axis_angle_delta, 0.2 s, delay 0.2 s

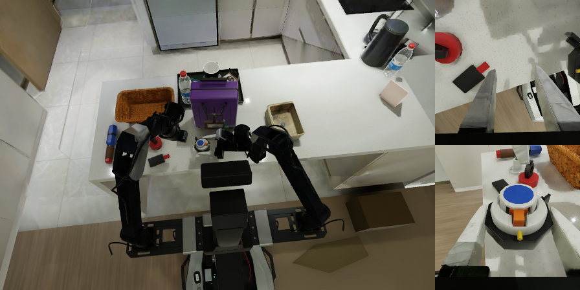R 349 68 119, 18 97 -16, 98 -19 -1, 68. L 379 169 152, 29 -10 -95, -31 -95 0, 40. Camera -141 27 1065, 46 -3 -89, -10 -100 -2

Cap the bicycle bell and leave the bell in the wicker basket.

right gripper: 2.7
left position: 2.4 6.1 -2.0; rotation: 0.01 -0.05 1.00 34.3; gripper: 4.0
